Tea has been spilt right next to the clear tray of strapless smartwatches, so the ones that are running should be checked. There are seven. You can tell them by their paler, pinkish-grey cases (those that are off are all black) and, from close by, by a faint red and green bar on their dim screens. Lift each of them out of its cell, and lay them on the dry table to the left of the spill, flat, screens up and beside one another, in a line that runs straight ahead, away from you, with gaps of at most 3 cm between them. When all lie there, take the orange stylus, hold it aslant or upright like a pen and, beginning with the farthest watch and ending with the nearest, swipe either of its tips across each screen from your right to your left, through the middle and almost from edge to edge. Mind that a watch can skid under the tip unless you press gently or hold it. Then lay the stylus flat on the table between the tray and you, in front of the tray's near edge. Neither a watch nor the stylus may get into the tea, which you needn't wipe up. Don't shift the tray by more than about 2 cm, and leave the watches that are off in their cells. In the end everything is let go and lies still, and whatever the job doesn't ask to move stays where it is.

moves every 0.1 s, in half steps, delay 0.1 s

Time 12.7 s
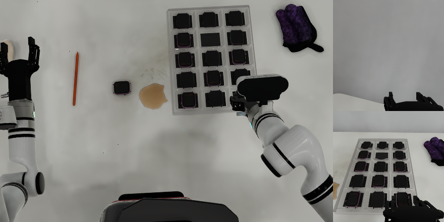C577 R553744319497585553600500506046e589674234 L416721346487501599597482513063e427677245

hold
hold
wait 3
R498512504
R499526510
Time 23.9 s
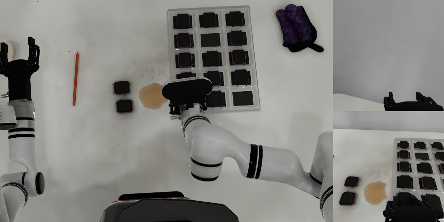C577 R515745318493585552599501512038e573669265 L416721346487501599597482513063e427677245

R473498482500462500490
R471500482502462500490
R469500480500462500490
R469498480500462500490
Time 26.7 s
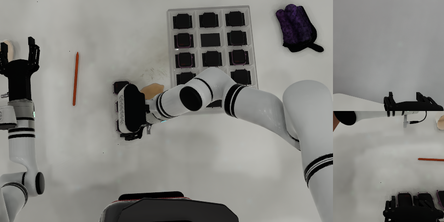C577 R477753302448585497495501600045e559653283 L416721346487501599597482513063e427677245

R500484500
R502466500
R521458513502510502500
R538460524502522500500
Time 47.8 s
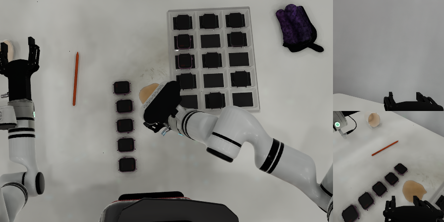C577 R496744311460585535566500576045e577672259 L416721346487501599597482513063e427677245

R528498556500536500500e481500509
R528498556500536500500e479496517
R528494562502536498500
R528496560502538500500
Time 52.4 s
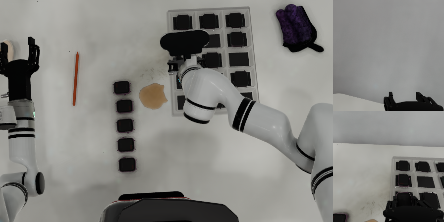C577 R514744342492585553599500514038e567662276 L416721346487501599597482513063e427677245

R501504452498480500490
R497502454500478500490
R488500441500468500490
R491502453498478502490
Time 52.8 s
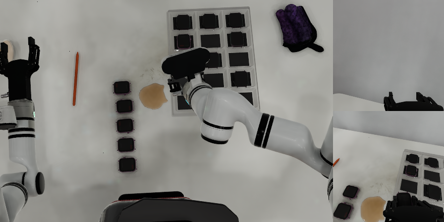C577 R513744330482585550594500534038e577663273 L416721346487501599597482513063e427677245

R493500458500480502490
R484500441500470500490
R487500453500478500490
R485500457500478502490
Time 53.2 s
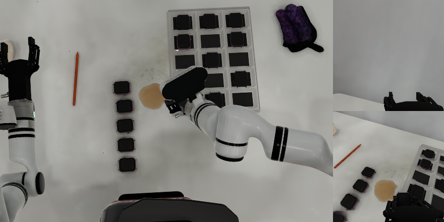C577 R510744320473585545587501550038e583662270 L416721346487501599597482513063e427677245

R476500443500468502490
R483500457498478500490
R481498459500478500490e509504489
R470498444500468500490e511504489
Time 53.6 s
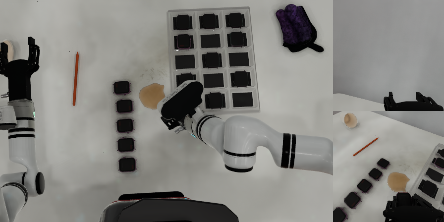C577 R506744310465585540576500565038e587661270 L416721346487501599597482513063e427677245

R477500453498478502490
R477500457498478502490
R468500446500470500490
R471498458500478502490
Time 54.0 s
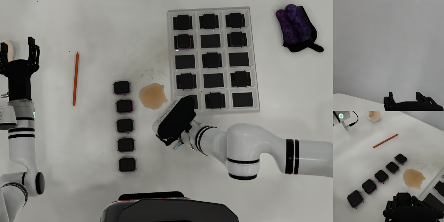C577 R502745300458585532562501579038e588661269 L416721346487501599597482513063e427677245

R471496460500478502490
R466498446500468500490
R469496458498476502490e494504498
R471496462500476502490e494510494
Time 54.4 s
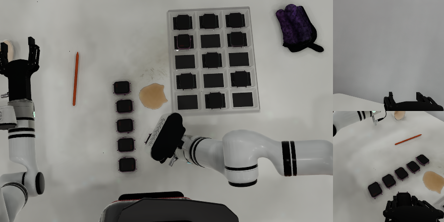C577 R496745290453585523545501589038e586659272 L416721346487501599597482513063e427677245

R466500442498472500490
R473500454498478500490
R467496458500476502490
R464500444500468502490e478506505
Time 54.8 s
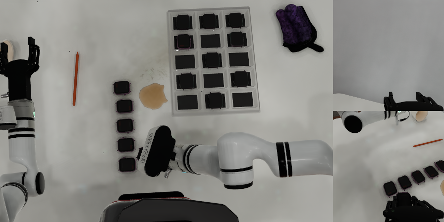C577 R490745281449585514529501596038e584660273 L416721346487501599597482513063e427677245

R469498456498478502490e484510497
R469496458496480502490
R466500446500470500490
R471498458500476500490e476508502
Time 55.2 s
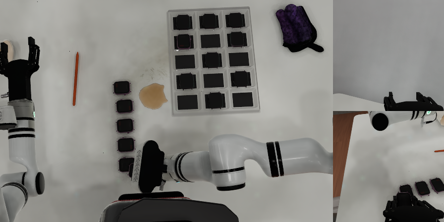C577 R485745271447585503510502600038e580660274 L416721346487501599597482513063e427677245

R472512468500482502490e475520490
R470534466498484500490
R478538475498490500490
R483532493
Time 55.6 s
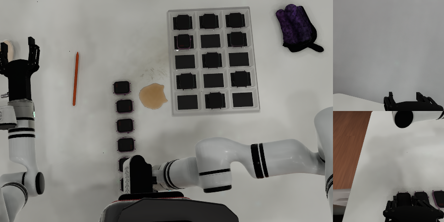C577 R480749265448585496496502600038e574662274 L416721346487501599597482513063e427677245

R496520498498500500514e499520478
R498506496498500500508e503516482
R496500494
hold
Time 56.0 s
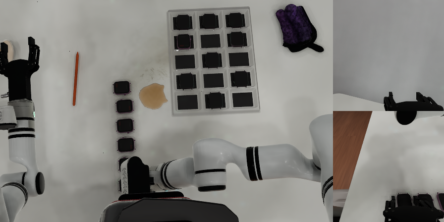C577 R479753265447585495495502600046e573664272 L416721346487501599597482513063e427677245

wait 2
R502480500
R504460500
R510456529502510502500
R522466557502522502500
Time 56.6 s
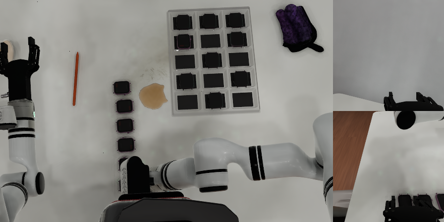C577 R479749264447585495495503600046e574664272 L416721346487501599597482513063e427677245

R521484545502518502500e531510478
R521494543502520502500e528516468
R522498555498528502500
R519498551500524504500
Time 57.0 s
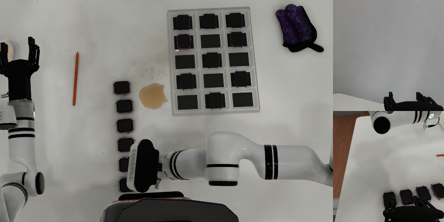C577 R483744275446584505513502599046e580665269 L416721346487501599597482513063e427677245

R522500555502524502500e518512473
R524498562500528502500
R517498551500524504500
R521502551502524502500
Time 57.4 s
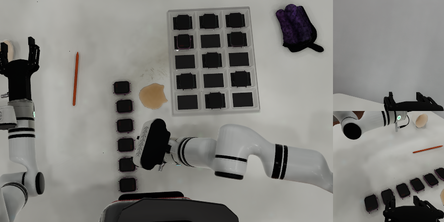C577 R486744286446583515529502596046e583667265 L416721346487501599597482513063e427677245

R524498564502530502500
R520498553502524502500
R517500549500524502500e494516474
R522500561500528504500e490520473
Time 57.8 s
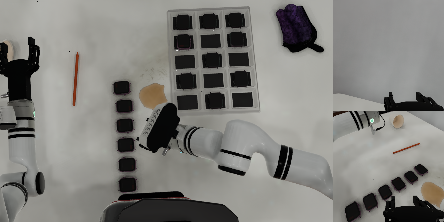C577 R491744299449582527548501588046e584669260 L416721346487501599597482513063e427677245

R517500549502524502500
R517500549502524502500
R518496559502528504500
R517498551502524502500
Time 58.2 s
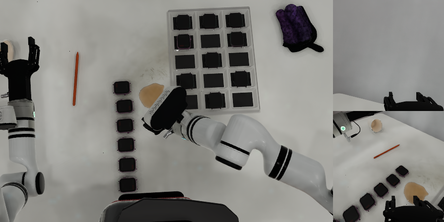C577 R496743311454580538564501577046e582672256 L416721346487501599597482513063e427677245

R515500549502524502500
R520498561502528502500
R517498551502522502500e483500511
R513498549502522502500
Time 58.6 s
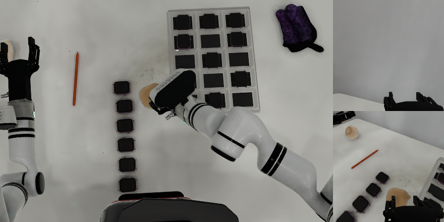C577 R500743322461579547578501563046e578674255 L416721346487501599597482513063e427677245

R518496563504526500500
R516496553502522500500
R511496549502522502500
R518496563504528502500
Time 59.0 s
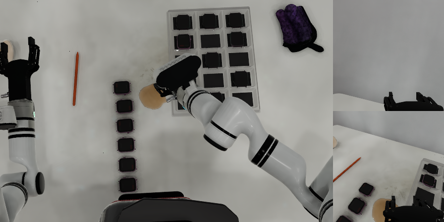C577 R504743334470578554588501548046e573674257 L416721346487501599597482513063e427677245

R513496549504522500500e480486533
R509496547504522500500e481482539
R521492567506524498500
R518494557504522500500
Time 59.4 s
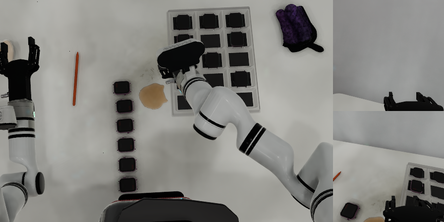C577 R508743343479577560595501532046e568672262 L416721346487501599597482513063e427677245

R507496540502518500500
R508498536502516500500e478478534
R506498532502512500500e486476535
R510496531504510498500
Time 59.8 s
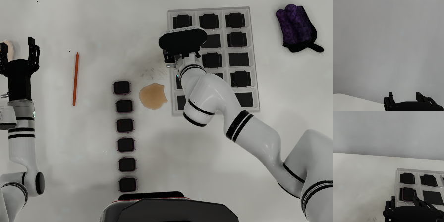C577 R512743353490576564599501515046e561669267 L416721346487501599597482513063e427677245

R510496525502510500500
R501498514
R501500510502504500500e499484520
R505504508502506500500e499482522
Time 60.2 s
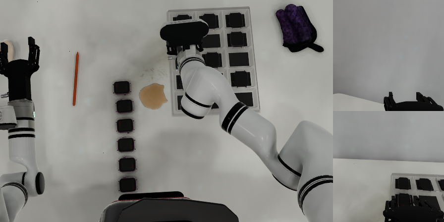C577 R514744357494576565600501509046e559667270 L416721346487501599597482513063e427677245

R511498515502504498500
R511500515500506500500
R507502512500506502500
R500502506
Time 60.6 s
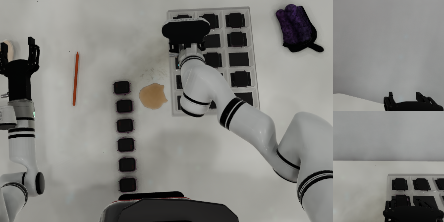C577 R516745359497576565600500504046e558664273 L416721346487501599597482513063e427677245

R496500502
R496496500
R496496500
R496496502
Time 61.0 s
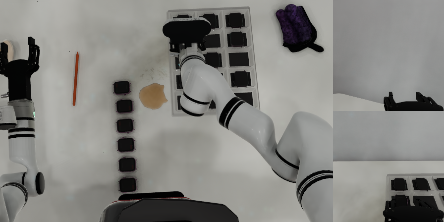C577 R516745359497576565600500504046e558664273 L416721346487501599597482513063e427677245

hold
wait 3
R498512506
R497526512
R497528508500502498500
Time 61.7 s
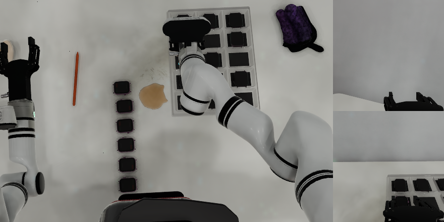C577 R516746361497575566600501503046e556664273 L416721346487501599597482513063e427677245

R494520502
R492516499
R498514498
R498512500e493490509
